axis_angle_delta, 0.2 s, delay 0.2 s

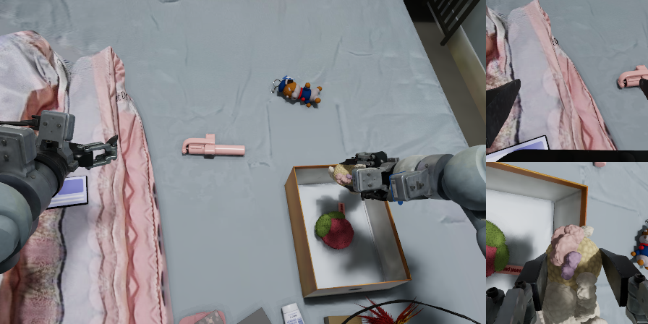R 475 -320 184, 44 32 -84, 86 13 50, 48. L 537 203 286, 79 -13 -59, -18 -98 -2, 101. Camera 159 -13 872, 46 -10 -88, -8 -99 8

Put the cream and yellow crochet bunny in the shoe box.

right position: 0.1 -0.1 -5.3; rotation: 0.91 0.39 0.14 0.5; gripper: 2.4
